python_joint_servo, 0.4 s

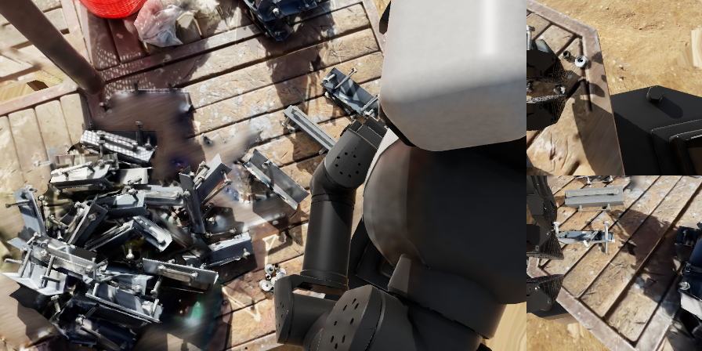R joints -28 -93 82 -105 -110 29 11, 157 -361 118, 4 50 -86, -18 -85 -50, 18. L joints -11 13 -74 -89 -87 -30 -54, 76 -160 24, -10 -39 -92, 23 89 -40, 13. Camera 171 210 1165, 7 -15 -99, -90 -45 0
right.servo_j([-0.494, -1.621, 1.437, -1.833, -1.916, 0.514, 0.199])
right.gripper.move(0.018)
left.servo_j([-0.189, 0.220, -1.286, -1.559, -1.518, -0.518, -0.946])
left.gripper.move(0.013)

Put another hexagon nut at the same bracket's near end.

left.servo_j([-0.204, 0.207, -1.309, -1.528, -1.515, -0.494, -0.921])
left.gripper.move(0.025)
